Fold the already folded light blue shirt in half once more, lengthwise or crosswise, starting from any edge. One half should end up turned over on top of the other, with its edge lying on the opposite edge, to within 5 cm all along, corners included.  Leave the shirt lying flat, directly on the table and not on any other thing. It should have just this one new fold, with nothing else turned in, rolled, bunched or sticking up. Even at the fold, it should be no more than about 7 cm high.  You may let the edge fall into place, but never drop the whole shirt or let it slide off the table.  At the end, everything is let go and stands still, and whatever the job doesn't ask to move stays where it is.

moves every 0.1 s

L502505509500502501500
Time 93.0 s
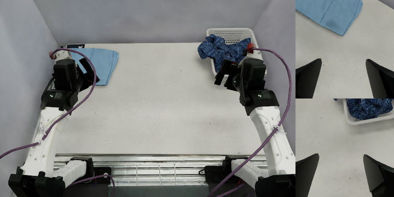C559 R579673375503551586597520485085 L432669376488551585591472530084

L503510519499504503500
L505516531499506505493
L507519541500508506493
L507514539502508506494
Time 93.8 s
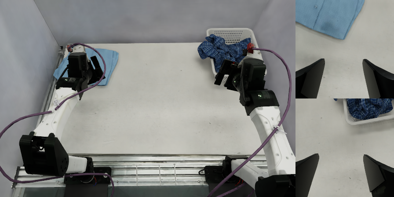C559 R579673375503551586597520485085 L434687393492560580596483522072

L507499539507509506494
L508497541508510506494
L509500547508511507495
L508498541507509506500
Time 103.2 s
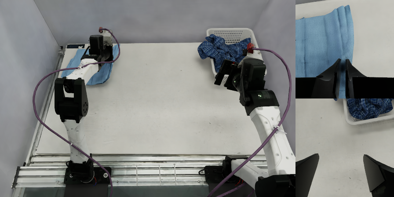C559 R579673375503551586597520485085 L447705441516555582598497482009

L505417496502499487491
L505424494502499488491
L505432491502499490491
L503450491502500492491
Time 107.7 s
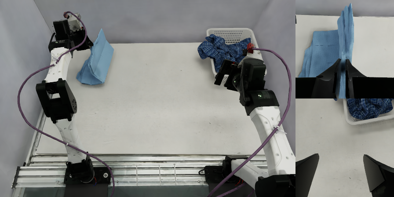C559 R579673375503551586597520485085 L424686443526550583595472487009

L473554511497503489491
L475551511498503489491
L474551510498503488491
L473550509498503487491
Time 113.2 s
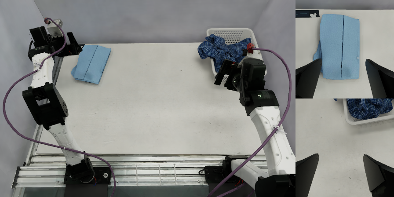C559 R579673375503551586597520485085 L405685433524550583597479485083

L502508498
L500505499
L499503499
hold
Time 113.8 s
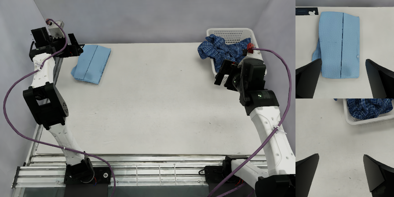C559 R579673375503551586597520485085 L405686433524551583597479485083

done
